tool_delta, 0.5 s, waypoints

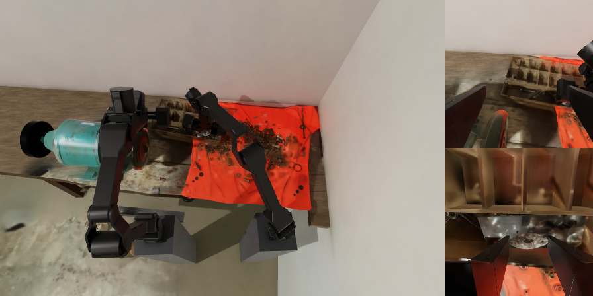R -71 874 551, -7 99 11, 98 9 -19, 39. L -252 633 484, -1 62 78, 100 1 0, 86. Camera 924, 1 88 48, 100 -1 0

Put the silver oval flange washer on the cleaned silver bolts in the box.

R499501510500500500496 L500500500500500500500
